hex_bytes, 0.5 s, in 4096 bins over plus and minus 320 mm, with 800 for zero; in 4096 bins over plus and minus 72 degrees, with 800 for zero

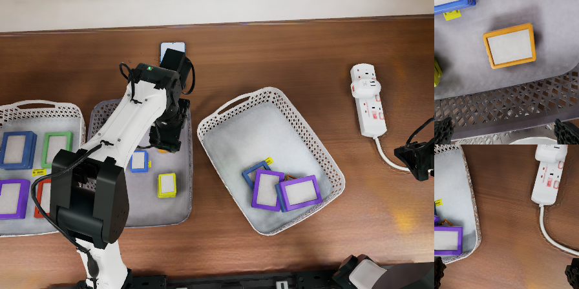R 391 644 241, -25 82 52, 95 11 28, 88. L -108 800 340, 2 100 3, 20 -3 98, 73. Camera 905, 0 93 36, 100 1 0

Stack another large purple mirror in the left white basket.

8008008008008008000006127C87B27C57F9C8F1D4
